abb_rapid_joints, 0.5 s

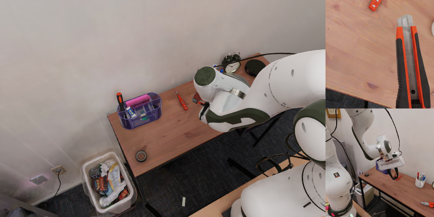R joints -11 -8 2 -155 -46 146 52, 397 -115 173, 5 -37 -93, 38 -85 36, 38. Camera 41 357 1031, 47 -25 -85, -47 -88 0
MoveAbsJ [-10.5,-8.4,1.7,-154.5,-45.8,145.6,51.7], vmax, fine, tool0;
g_MoveTo 38.3;

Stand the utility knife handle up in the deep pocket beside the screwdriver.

MoveAbsJ [-3.5,-5.6,12.4,-147.3,-47.1,128.6,52.6], vmax, fine, tool0;
g_MoveTo 0.0;
